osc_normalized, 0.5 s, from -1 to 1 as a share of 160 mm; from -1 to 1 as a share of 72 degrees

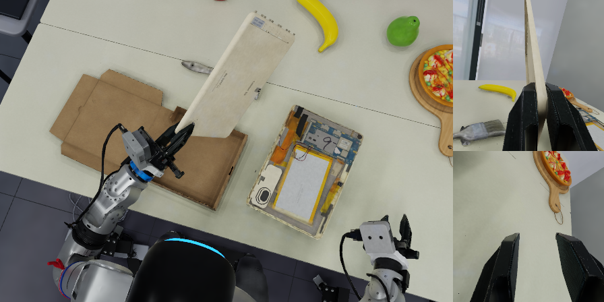R 252 -336 103, 90 -15 -40, 17 -73 66, 31. L 302 97 217, 80 -54 27, -59 -77 23, 7. Camera 78 -35 924, 26 7 -96, 25 -97 0

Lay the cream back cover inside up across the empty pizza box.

[-0.205, 0.297, -0.056, -0.267, -0.097, 0.139, 0.26, -0.142, 0.168, -0.190, 0.418, -0.236, 0.172, 1.00]
